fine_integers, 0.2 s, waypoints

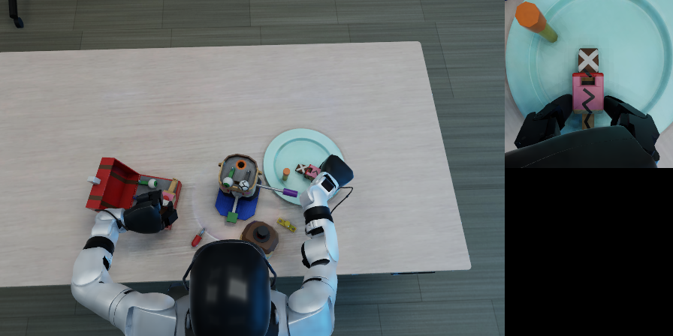R 377 -235 27, 10 25 -96, 87 -49 -3, 33, tips -10 62 131, -11 101 129, -47 40 57. L 290 197 80, 74 -24 -63, -30 -95 2, 30, tips 3 64 123, 3 102 129, 45 46 56. Camera 28 -32 1064, 34 -1 -94, -1 -100 1
37727,-23499,2708,-25559,-14934,-3215,3252,-971,6194,13066,-1128,10147,12944,-4716,4043,5710,29047,19720,8040,26831,-3948,12685,2964,343,6436,12319,311,10249,12901,4496,4626,5636

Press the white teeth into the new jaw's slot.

37693,-23676,4437,-25402,-15046,-3245,4801,-1022,5837,13124,-1214,10426,12992,-4716,4043,5709,28920,19641,8374,27417,-2622,12865,0,344,6431,12319,317,10274,12907,4496,4626,5635
